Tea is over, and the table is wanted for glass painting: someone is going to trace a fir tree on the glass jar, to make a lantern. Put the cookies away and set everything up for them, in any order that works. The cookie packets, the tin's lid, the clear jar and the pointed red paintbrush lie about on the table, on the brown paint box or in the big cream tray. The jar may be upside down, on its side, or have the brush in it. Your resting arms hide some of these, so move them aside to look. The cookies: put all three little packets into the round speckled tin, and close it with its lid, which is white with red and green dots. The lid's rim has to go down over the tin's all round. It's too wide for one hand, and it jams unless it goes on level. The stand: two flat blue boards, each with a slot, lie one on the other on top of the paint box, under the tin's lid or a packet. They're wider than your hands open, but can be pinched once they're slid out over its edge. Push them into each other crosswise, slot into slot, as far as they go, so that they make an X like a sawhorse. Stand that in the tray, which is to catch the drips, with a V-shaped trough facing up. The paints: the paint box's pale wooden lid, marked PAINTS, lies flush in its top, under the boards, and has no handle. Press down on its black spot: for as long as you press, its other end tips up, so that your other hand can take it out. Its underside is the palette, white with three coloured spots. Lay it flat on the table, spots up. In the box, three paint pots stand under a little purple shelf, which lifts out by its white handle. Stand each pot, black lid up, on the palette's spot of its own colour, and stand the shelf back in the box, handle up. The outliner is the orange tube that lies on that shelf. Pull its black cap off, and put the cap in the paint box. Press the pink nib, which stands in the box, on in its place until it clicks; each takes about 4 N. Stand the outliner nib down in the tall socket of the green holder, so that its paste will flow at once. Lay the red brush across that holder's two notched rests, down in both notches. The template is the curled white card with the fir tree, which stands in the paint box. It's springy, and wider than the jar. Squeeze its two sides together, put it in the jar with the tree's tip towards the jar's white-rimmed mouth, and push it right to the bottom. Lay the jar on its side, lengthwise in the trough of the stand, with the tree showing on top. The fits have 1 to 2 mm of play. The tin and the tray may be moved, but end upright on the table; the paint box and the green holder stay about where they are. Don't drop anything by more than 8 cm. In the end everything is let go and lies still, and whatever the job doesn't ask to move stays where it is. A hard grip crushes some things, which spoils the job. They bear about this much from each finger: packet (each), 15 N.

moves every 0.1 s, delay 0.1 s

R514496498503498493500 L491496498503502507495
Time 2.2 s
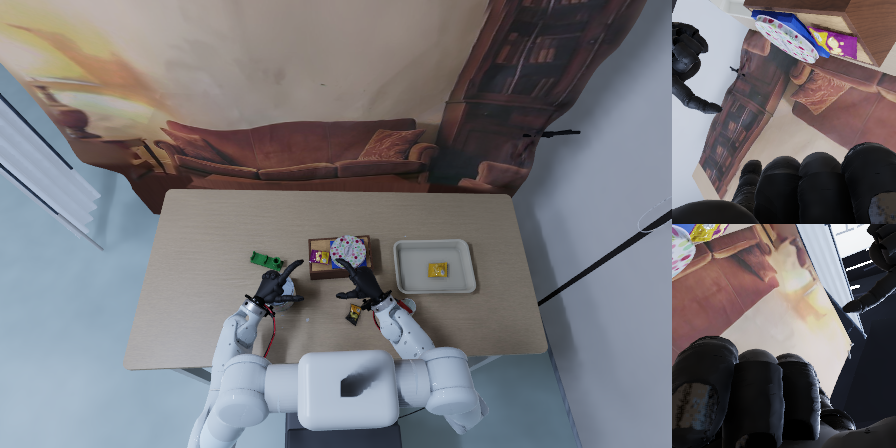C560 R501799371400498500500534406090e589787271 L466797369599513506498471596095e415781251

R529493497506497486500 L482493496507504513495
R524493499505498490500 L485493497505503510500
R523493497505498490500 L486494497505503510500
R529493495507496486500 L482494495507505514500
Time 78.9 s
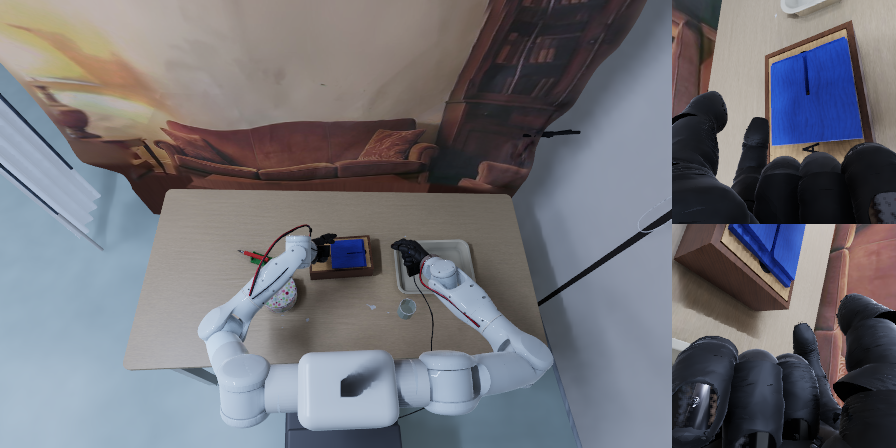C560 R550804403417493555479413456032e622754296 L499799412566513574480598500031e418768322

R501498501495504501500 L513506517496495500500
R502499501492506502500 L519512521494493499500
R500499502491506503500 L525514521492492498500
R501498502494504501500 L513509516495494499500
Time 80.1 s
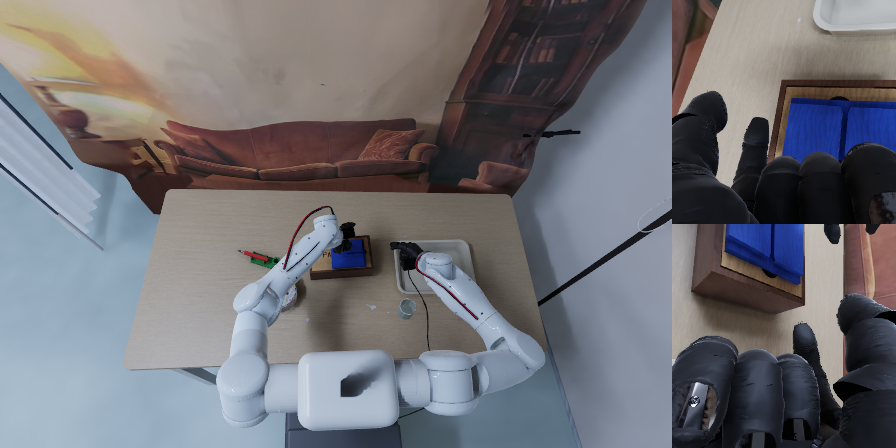C560 R549803404426501568479404479032e619758299 L514808426553524582486597481031e442760336

R503500501497502500500 L503503506499498500500
R503500501 L502503505
R503499503493505502500 L501500503
R503500504487510503500 L498499502
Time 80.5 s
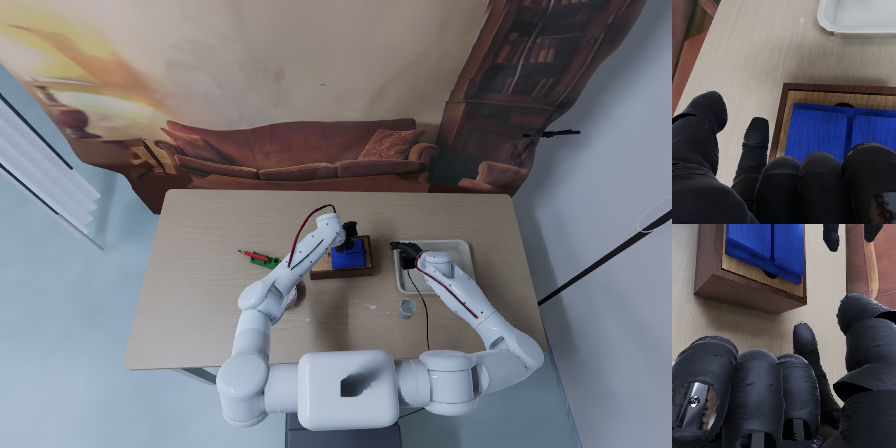C560 R549804404429505570480403487032e618759300 L515809428552524582486597480031e444759337

R502497505492507502500 L498499501e496495503
R502497503 L498500501e496495503
R504500501 L497499502
R503501501 L498500501
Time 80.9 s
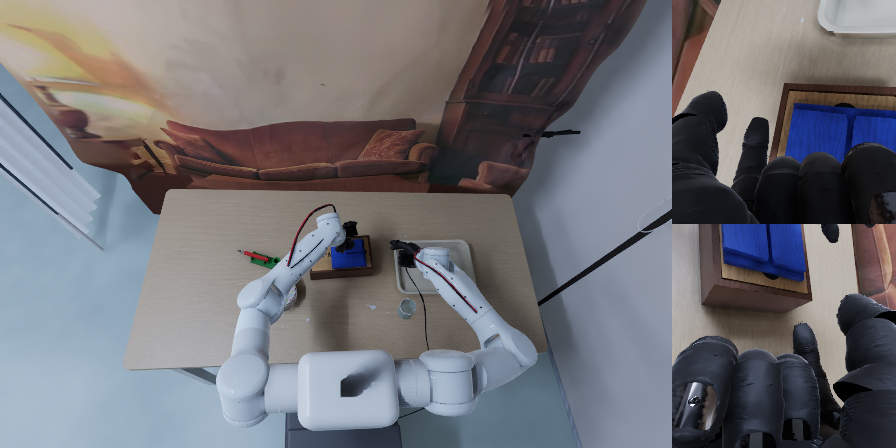C560 R549803405433509574481402495032e616761302 L515809428551524582486597480031e444759337

R503501501
R503501501
hold
hold
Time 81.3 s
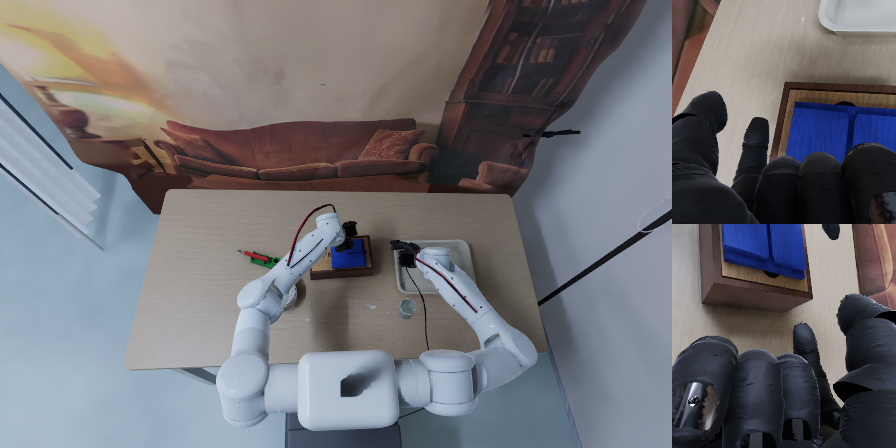C560 R550804405433509574481402495032e616761302 L515809428551524582486597480031e443758337

R502499502494505501500 L500500501500499499500
R502499503487510502500 L499500501
R499497506486511504500
R499498507486511504500e493495522
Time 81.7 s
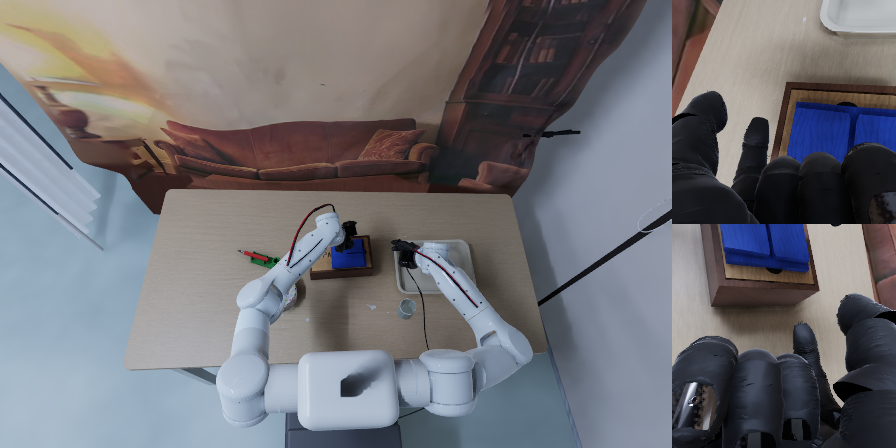C560 R550804406443521580485402515032e614762306 L514809428551524583487597480031e443758337

R501499505492506502500e499492514
R501499503
hold
hold
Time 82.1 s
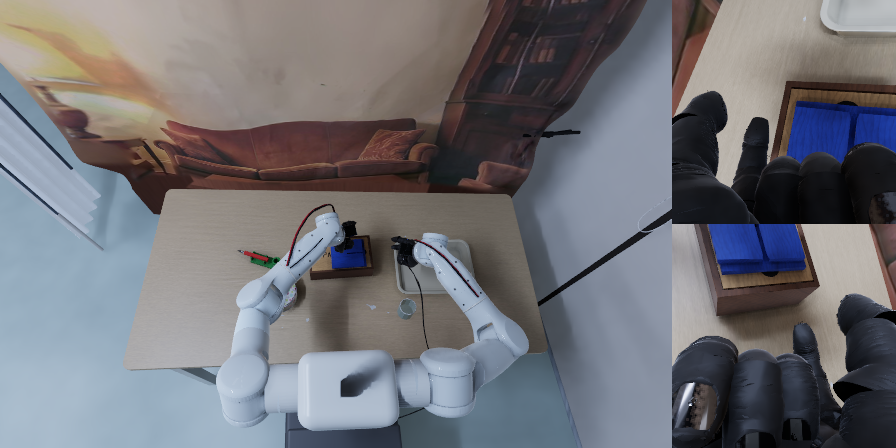C560 R550803407446524580487403520032e613761309 L514809428551524583487597480031e443759337

hold
L500511501
L499523501
L499525499
L499520499
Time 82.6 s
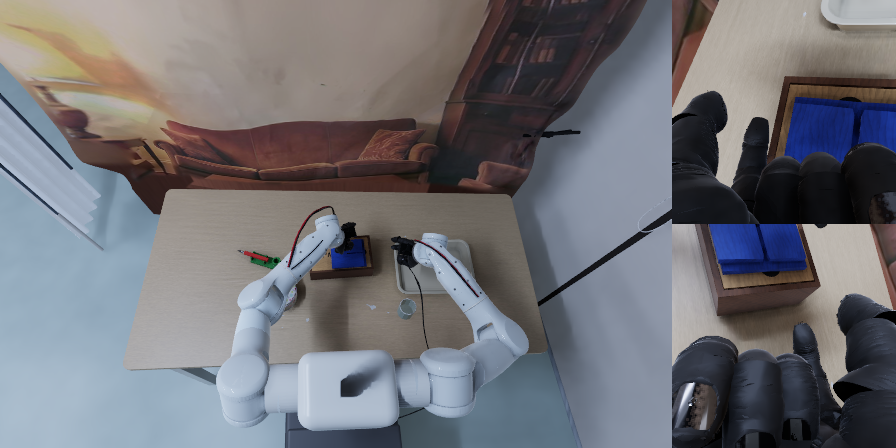C560 R550803407446524580486403520032e613761309 L514815429551524583488597480031e444760337

L501510493
L501504486
L501501483
L501501482
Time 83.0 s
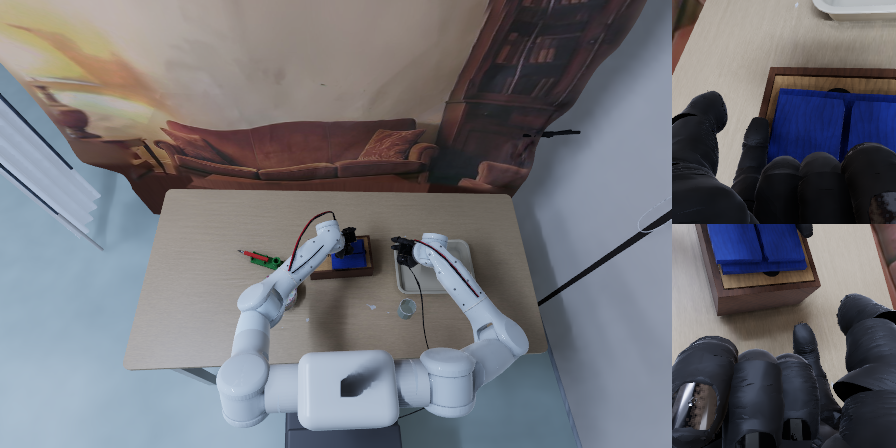C560 R550803407446524580486403520032e613761309 L515817425551524583487597480031e442762335

L501502482
L502501482
L501502482
L501503481
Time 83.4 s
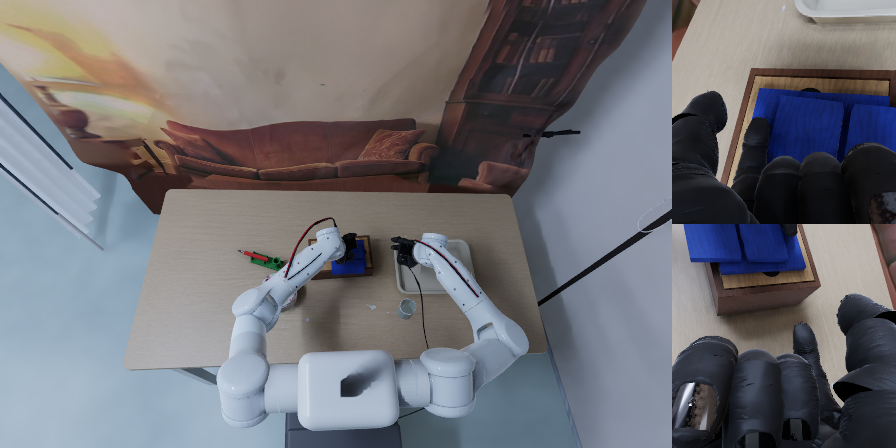C560 R550803407446524580486403520032e613761309 L515817418551523583488597480031e438765332

L500492490
L500480499
L496482489503499499500
L491492474505497497500
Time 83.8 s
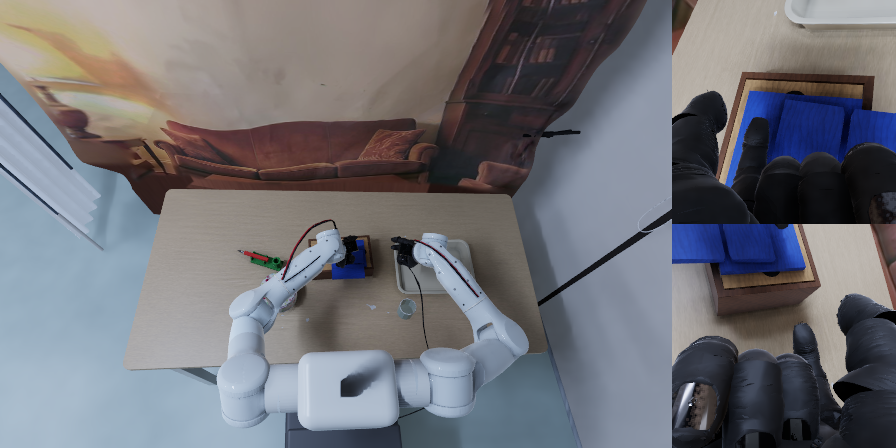C560 R550803407446524580486403520032e613761309 L515811415550522584488598482031e434767329

L491503466504498497500
L492501466505498497500
L492500464506497497500
L493501465505498497500
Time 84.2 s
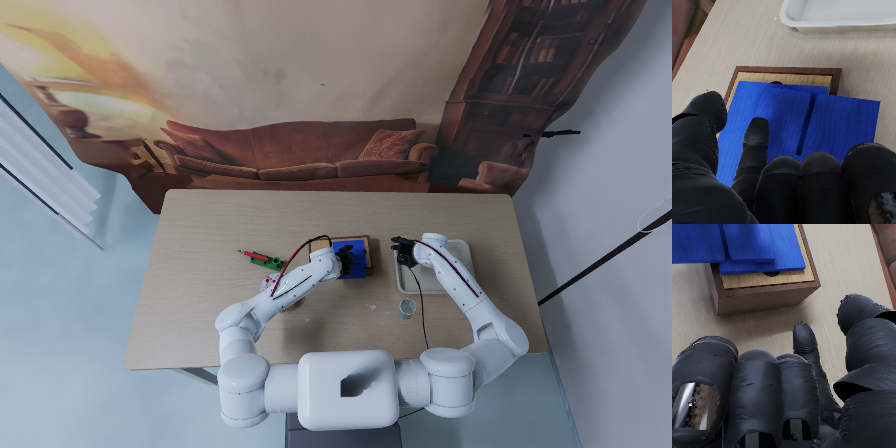C560 R550803407446524580486403520032e613761309 L510812401546513588493599489031e424772321

L494501465504499497494
L492500465505498497494
L492501466505498497500
L493507466504498497500e482503480
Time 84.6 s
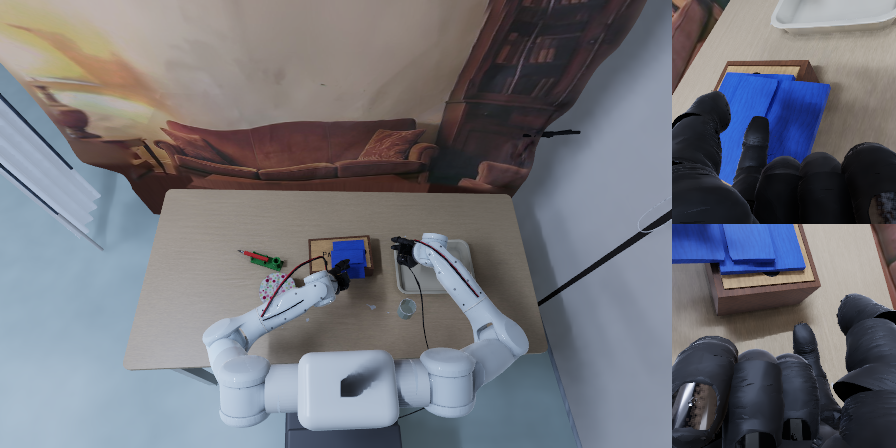C560 R550803407446524580486403520032e613761309 L507812387543503590499600497028e416776310

L494511467504497498500e485503480
L497510477
L500515487500499500500
L500518495500498500500
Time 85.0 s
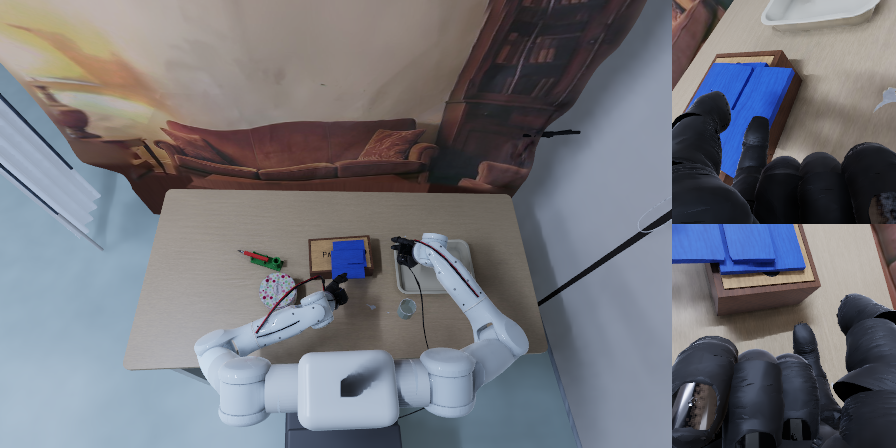C560 R550803407446524580486403520032e613761309 L506815380540499592500600501028e412777305

L500521493499498500500
L501513496
L501511498500499500500
L501510499
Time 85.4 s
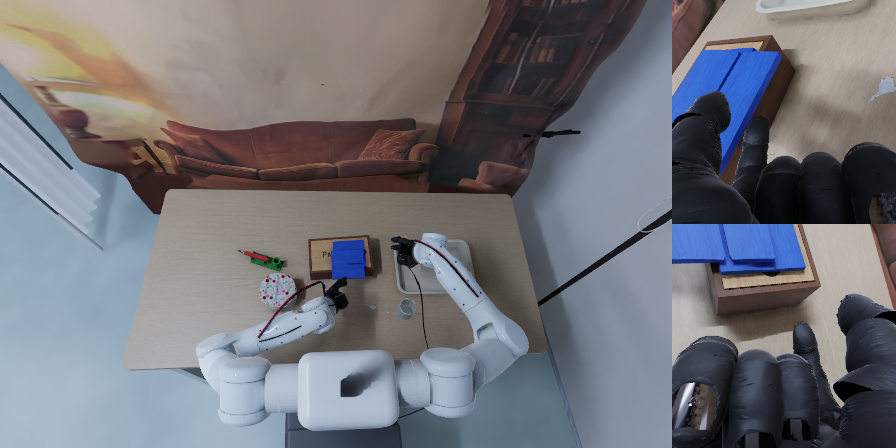C560 R550803407446524580486403520032e613761309 L506822378538499593500600500028e413778303

L500511498499499500500
L500509499500498500500
L501508500
L501509499
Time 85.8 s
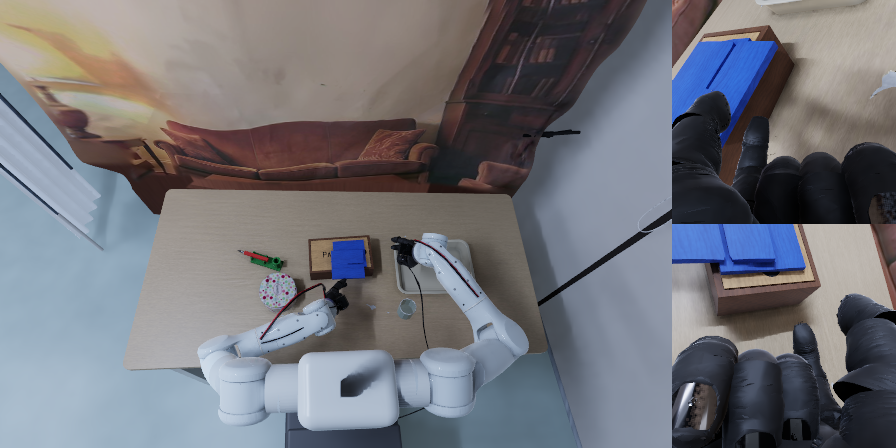C560 R550803407446524580486403520032e613761309 L506825378536499593500600500028e414779302

L500508499499499501500
L501506499
L501502499
hold
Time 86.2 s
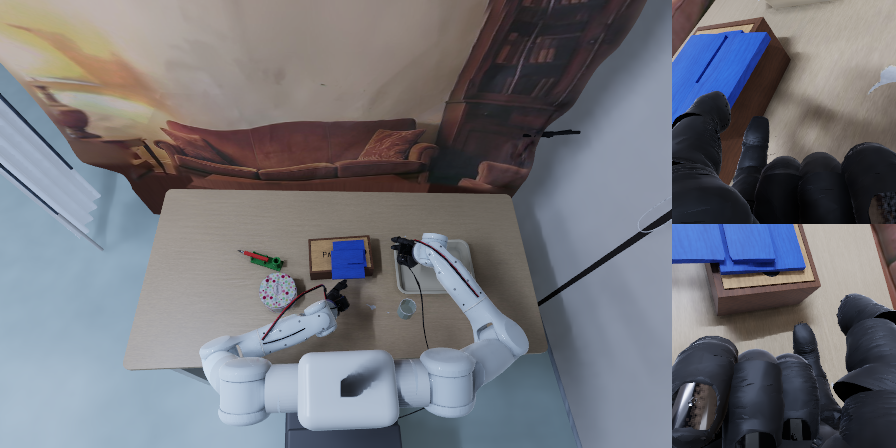C560 R550803407446524580486403520032e613761309 L506827378535500594500600500028e415780302

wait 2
L499501509
L498501517501499500500
L497499523501498500500
L497499523
